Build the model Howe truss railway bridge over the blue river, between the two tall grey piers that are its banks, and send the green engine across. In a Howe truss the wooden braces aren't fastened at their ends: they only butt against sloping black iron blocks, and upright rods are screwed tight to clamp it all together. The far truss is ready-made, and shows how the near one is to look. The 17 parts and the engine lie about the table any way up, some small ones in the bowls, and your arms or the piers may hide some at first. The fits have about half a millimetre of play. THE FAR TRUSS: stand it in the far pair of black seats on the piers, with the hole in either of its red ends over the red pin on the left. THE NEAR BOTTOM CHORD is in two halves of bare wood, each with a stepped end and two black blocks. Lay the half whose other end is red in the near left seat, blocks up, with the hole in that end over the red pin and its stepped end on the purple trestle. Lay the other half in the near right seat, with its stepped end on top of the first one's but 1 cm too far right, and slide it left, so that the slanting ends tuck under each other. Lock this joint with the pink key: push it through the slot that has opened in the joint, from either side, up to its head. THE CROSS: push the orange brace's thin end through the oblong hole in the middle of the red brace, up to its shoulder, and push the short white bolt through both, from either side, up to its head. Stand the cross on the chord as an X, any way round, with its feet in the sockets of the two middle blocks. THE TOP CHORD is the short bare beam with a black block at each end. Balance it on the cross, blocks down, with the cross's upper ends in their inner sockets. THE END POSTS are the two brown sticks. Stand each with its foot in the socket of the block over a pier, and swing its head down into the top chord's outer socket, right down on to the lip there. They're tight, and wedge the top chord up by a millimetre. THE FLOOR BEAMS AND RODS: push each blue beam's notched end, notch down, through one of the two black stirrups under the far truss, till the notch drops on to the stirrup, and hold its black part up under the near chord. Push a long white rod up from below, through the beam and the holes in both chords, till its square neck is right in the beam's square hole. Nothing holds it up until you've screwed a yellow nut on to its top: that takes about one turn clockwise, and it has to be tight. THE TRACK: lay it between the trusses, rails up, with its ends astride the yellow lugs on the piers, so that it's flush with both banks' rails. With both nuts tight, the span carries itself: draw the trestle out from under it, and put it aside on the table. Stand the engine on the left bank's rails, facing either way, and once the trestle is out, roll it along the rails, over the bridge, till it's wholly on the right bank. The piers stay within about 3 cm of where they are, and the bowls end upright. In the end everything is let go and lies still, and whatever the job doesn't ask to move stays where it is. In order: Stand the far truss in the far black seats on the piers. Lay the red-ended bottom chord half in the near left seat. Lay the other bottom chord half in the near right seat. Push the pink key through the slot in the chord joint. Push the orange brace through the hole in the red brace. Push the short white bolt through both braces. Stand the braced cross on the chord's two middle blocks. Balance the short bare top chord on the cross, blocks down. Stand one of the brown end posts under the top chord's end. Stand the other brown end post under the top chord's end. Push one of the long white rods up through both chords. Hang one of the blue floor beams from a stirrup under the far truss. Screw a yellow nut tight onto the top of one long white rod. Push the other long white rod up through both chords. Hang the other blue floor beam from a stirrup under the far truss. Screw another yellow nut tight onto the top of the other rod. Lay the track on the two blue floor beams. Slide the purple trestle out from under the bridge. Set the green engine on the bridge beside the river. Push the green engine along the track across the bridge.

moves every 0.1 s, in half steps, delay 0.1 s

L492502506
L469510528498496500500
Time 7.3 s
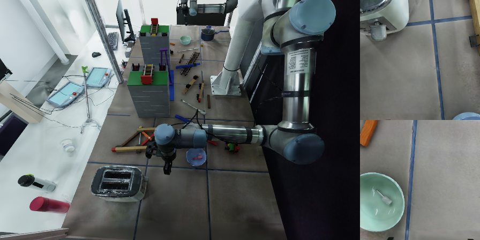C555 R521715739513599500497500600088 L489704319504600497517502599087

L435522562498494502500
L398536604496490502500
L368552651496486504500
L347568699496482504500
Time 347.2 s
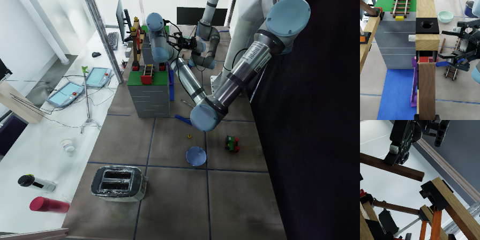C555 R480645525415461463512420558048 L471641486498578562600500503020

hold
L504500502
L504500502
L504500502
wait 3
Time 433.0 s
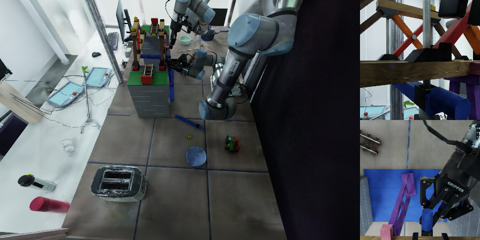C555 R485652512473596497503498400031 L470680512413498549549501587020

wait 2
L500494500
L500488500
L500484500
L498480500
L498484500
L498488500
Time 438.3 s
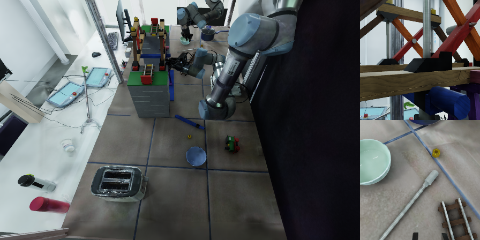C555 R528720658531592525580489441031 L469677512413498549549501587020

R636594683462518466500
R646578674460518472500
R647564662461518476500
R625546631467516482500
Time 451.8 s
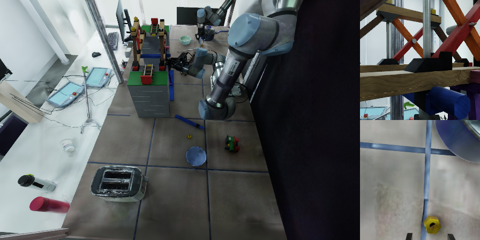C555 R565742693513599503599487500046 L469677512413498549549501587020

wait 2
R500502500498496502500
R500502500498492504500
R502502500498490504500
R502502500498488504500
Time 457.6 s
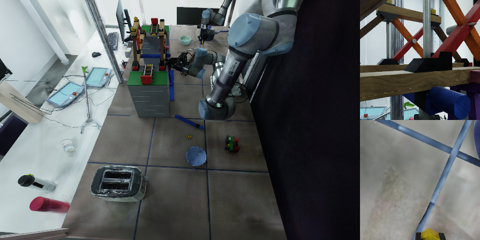C555 R568746695500600499593500536024 L469677512413498549549501587020

R500460498
R500460498
R500458498
R500454500
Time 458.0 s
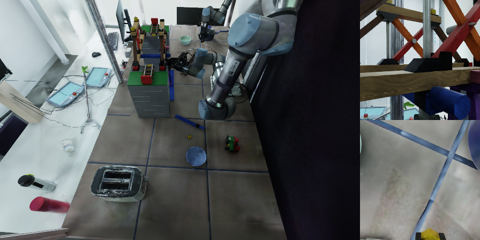C555 R568741694500600499593500536024 L469677512413498549549501587020

R500462500
R500474500
R500484500
R500492500
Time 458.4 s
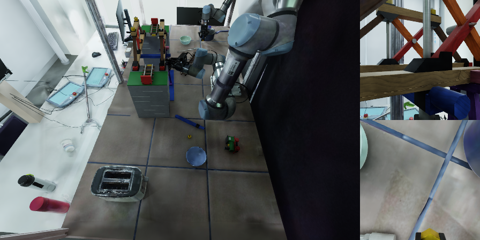C555 R568737695500600499593500536024 L469677512413498549549501587020

hold
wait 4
R493502490500502500490
R474504463498508502490
R446506425494518504490
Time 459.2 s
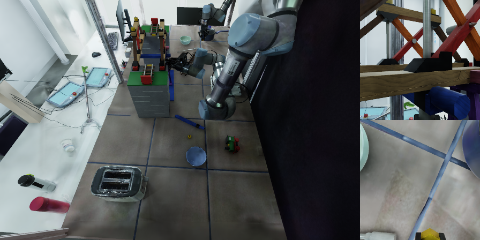C555 R568736694500600499594500535024 L469677512413498549549501587020

R411502375490528507490
R376492329488540509490
R346472286485550511490
R372472323486542509490
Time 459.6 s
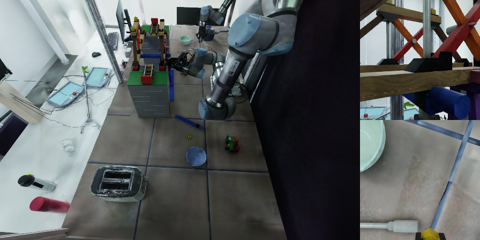C555 R556736679497600495597504523024 L469677512413498549549501587020

R357446302484548509490
R346416284480554509490
R374424327484542507490
R361392305480550507490
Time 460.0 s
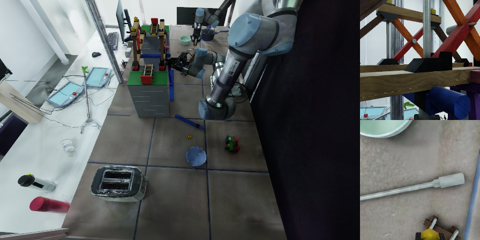C555 R539729654492599490600508502024 L469677512413498549549501587020

R357358296478554507490
R387378336482544507490
R384346326480550507490
R390320330478552507490
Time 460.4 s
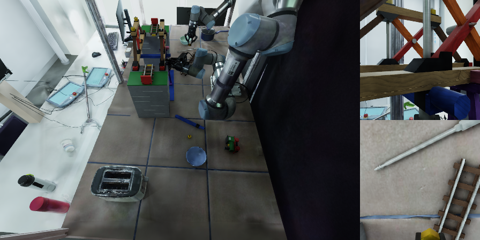C555 R524715633486598484598511481024 L469677512413498549549501587020

R417350366482542505490
R421328366480546505490
R433318375478546505490
R441308381478546505490
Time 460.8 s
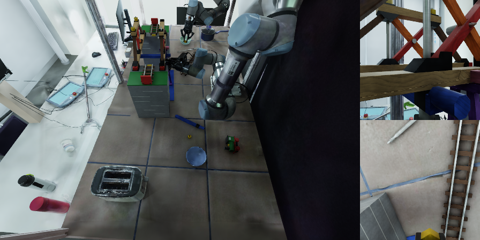C555 R513695615481596480592511462024 L469677512413498549549501587020

R452314394478544505490
R467338416480538505490
R479376439486528503490
R488418463490518503490
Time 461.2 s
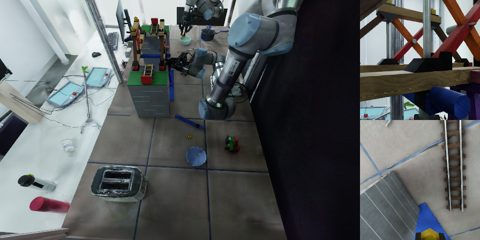C555 R508676604475594476584509447024 L469677512413498549549501587020

R493452478494510500490
R497474488
R498488494
R500494496
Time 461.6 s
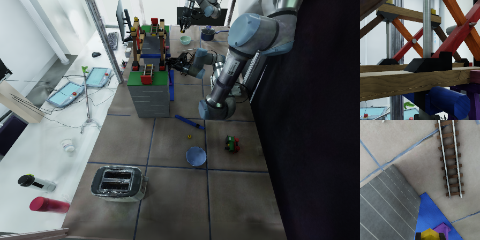C555 R507669601474593475581507442024 L469677512413498549549501587020

R500496496
hold
hold
R488496499502500502490
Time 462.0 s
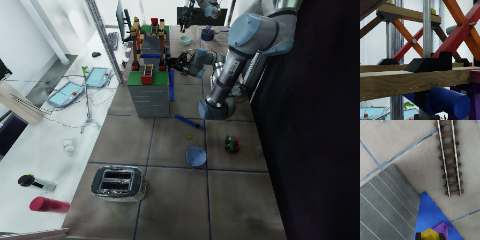C555 R506668600474593474581507442024 L469677512413498549549501587020

R458484496506502508490
R411466493515506515490
R363438491523510525490
R321400488532512532490
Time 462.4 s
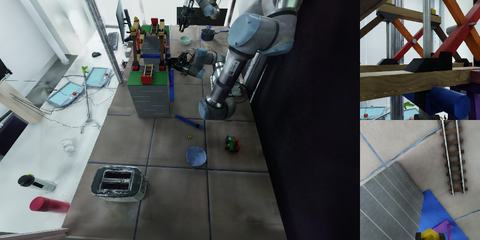C555 R500665599470593478580512441024 L469677512413498549549501587020

R297358487538516538490
R339378491532512530490
R341346493536514532490
R353320494540514532490
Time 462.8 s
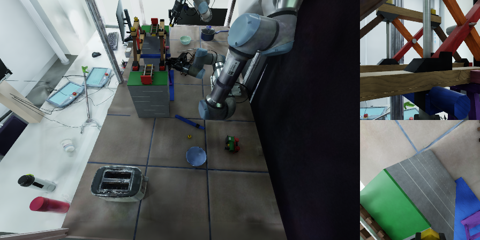C555 R478651598456589493573531440024 L469677512413498549549501587020

R360290498544516532490
R396326498535512524490
R416322501533512522490
R438338501529510518490
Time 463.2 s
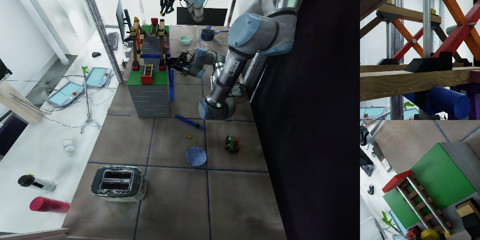C555 R464631597446584508566548442024 L469677512413498549549501587020

R454366503523510515490
R470404504517506511490
R482442503510504507490
R490470503506502504490
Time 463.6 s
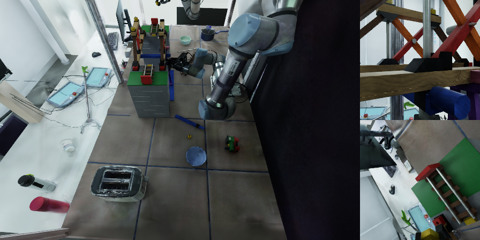C555 R458613597441578518560558444024 L469677512413498549549501587020

R494486502
R496494502
hold
hold
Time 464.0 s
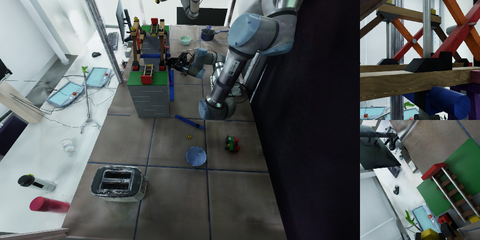C555 R457612597440578519559559445024 L469677512413498549549501587020

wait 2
R498504492498500498490
R492510466494504494490
R484516427489508487490
R477522379481514477490
R475526329476518467490
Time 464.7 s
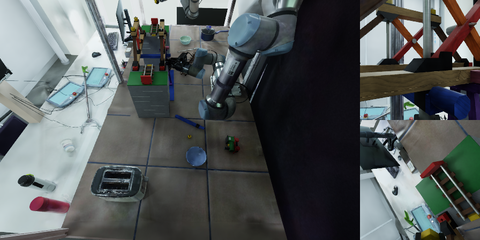C555 R455612593443580519560556442024 L469677512413498549549501587020

R480524287470524460490
R490518254467530454490
R509506231465536450490
R514502287474530461490
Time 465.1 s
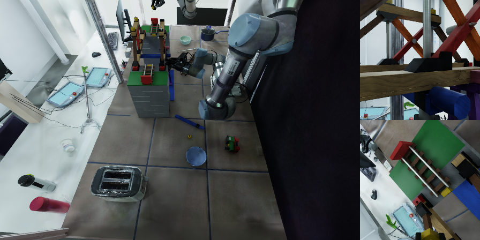C555 R453615571457589514561541432024 L469677512413498549549501587020

R530490282474532459490
R546480279476534457490
R561468268475536453490
R573460270477538453490
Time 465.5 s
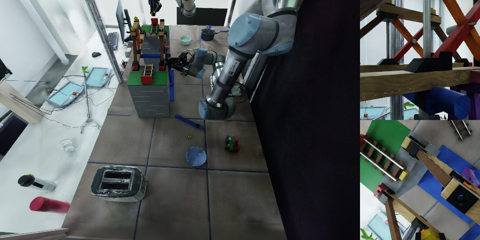C555 R456614540477597508555519419024 L469677512413498549549501587020

R579454289480536457490
R574456324484532463490
R561464368488524473490
R543476413493516480490
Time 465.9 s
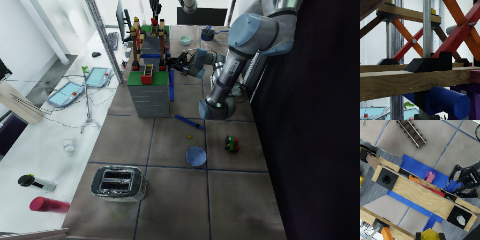C555 R463609519493600503546505411024 L469677512413498549549501587020

R527486448495510488490
R517494473498504494490
R511498485
R508500492
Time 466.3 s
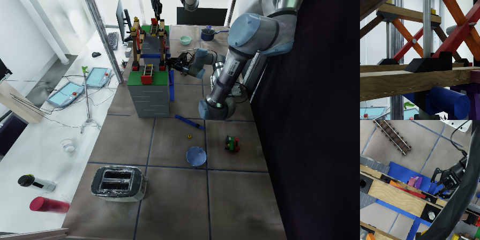C555 R467607511499600501541501409024 L469677512413498549549501587020

R506500494
R504500496
R504500498
R502502498
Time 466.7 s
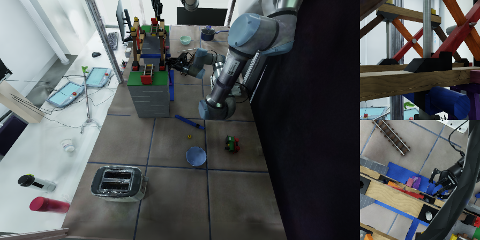C555 R468607510500600500541500409024 L469677512413498549549501587020

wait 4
R502508504
R508518506
R511526509
R513530509
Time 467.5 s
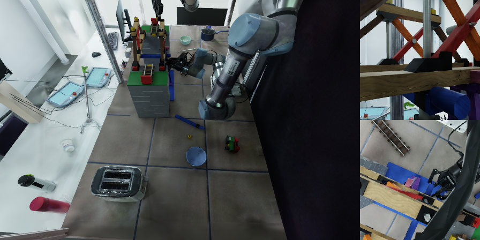C555 R468607510500600500542500409024 L469677512413498549549501587020

R511526509
R508526508
R508526506
R506526506
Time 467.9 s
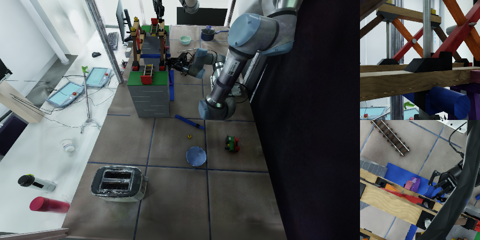C555 R470611511500600500542500409024 L469677512413498549549501587020

R506524504
R504524504
R502522502
R500520502
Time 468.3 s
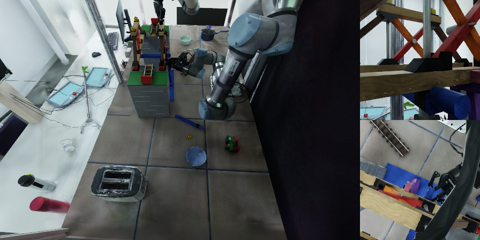C555 R471613511500600500542500409024 L469677512413498549549501587020

R498520502
R498518502
R498516502
R498514502
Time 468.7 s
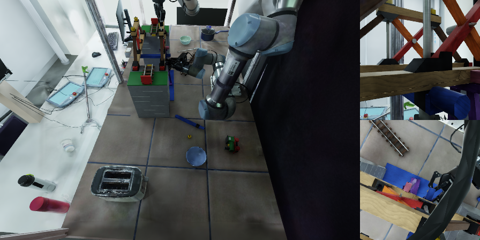C555 R471615511500600500542500409024 L469677512413498549549501587020

R500514502
R500512502
R500512502
R498512502
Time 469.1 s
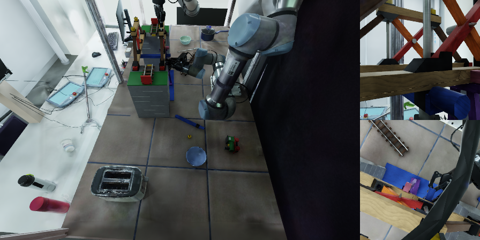C555 R471617511500600500542500409024 L469677512413498549549501587020

R498510502
R498510502
R498510502
R498510502
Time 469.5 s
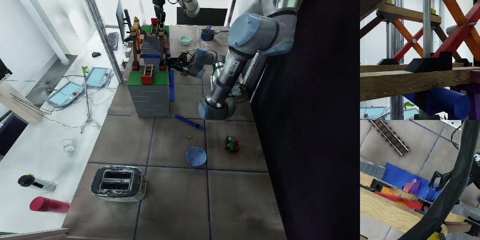C555 R471618511500600500542500409024 L469677512413498549549501587020

R500510502
R500510502
R500510502
R500510502
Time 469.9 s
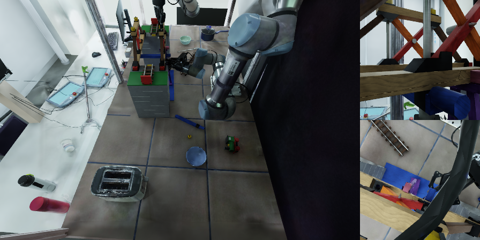C555 R471618511500600500542500409024 L469677512413498549549501587020

R498508502
R498506502
R498504502
R498504502
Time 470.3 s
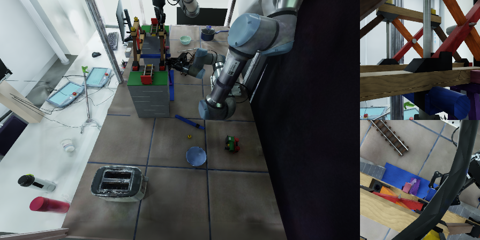C555 R471619512500600500542500409024 L469677512413498549549501587020

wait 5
R500500500500548500490
R500500500500594500490
R500502500500636500490
R502502498500664500490
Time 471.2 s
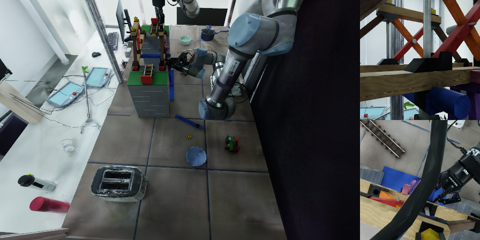C555 R470620512500600500526500404024 L469677512413498549549501587020

R502502498498678500490
R502502498498686500490
R502502498498692500490
R502500498498698500490
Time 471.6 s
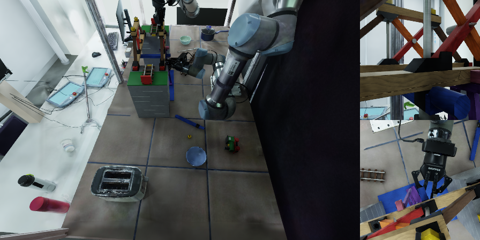C555 R470620512500600501452500412024 L469677512413498549549501587020

R502500498498704500490
R502500498498710500490
R502500498500716500490
R502502498500722500490
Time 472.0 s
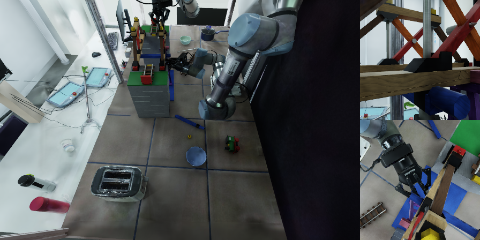C555 R470620512500600500407500464024 L469677512413498549549501587020

R502502498500728500490
R502502498500732500490
R502502498500738502490
R500502498500744502490
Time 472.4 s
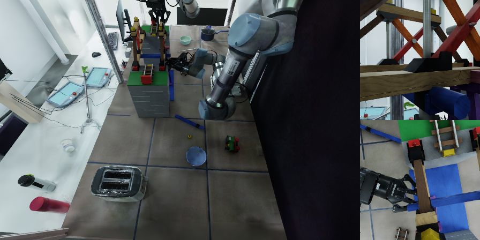C555 R470621512500600501406500534024 L469677512413498549549501587020

R500502498500750502490
R500502498500756502490
R500502498500762502490
R500502498500766502490
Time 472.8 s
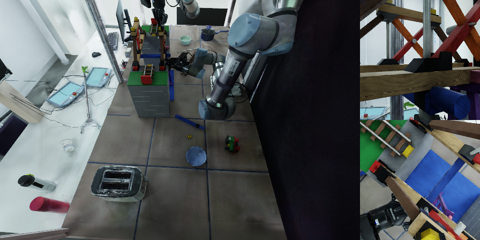C555 R470621512500600501443500582024 L469677512413498549549501587020

R500502498500772502490
R500502498500778502490
R500502498500784502490
R500502498500788502490
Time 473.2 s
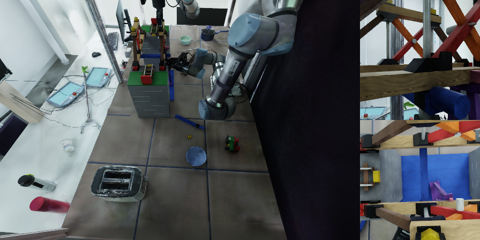C555 R470621512500600501520499598024 L469677512413498549549501587020

R500500498500794502490
R500500498500798502490
R502500498500758502490
R502498498500716502490
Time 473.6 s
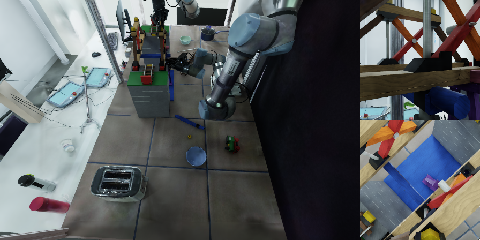C555 R470621512500600501580499561024 L469677512413498549549501587020

R502498498500676500490
R502498498500634500490
R502498498500592500490
R502498498500554500490
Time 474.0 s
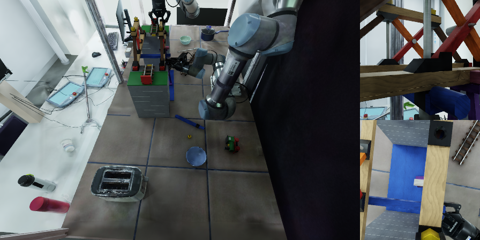C555 R470622512500600501600500507024 L469677512413498549549500587020

R502498498500528500490
R502498498498514500514
R502498498498506500512
R502498498498502500512
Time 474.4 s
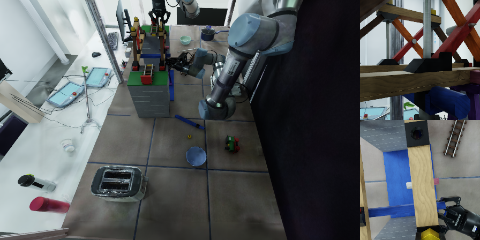C555 R470622512500600501599500489024 L469677512413498549549500587020

R502498498500500500512
R502498498500500500512
hold
hold
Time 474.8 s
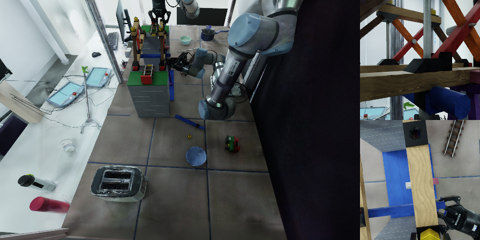C555 R471622512500600500599500489036 L469677512413498549549500587020

hold
hold
hold
hold
hold
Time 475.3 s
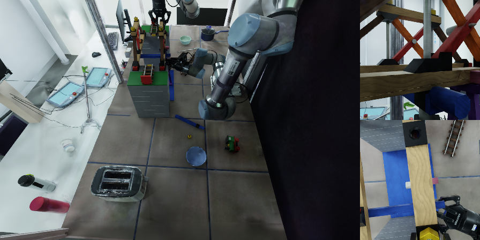C555 R471621511500600500599500489036 L469677512413498549549500587020

hold
R498500500500460500500
R498500500500420500500
R498500500500382500500
R498500500500358500500
R500500500500344500500
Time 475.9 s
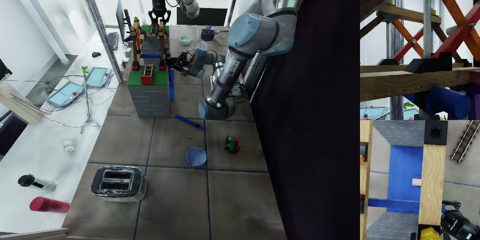C555 R471621512500600501599500516036 L469677512413498549549500587020

R500502502500338500500
R500502502500336500500
R500502502500334500500
R498502502500334498500
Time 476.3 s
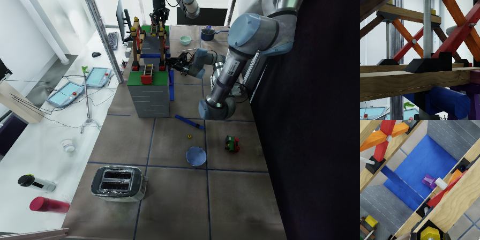C555 R471621511500600500561500579036 L469677512413498549549500587020

R498502502500334498500
R498502502500334498500
R498502502500334500500
R498502502500374500500
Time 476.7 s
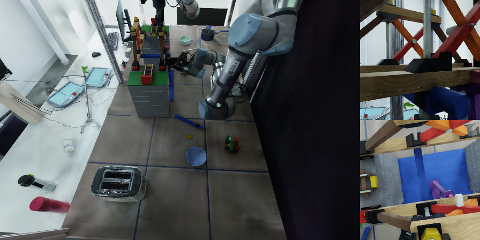C555 R471621511500600500505500600036 L469677512413498549549500587020

R498502502500414500500
R498502502500452500464
R498502502500476500464
R498502502500490500464
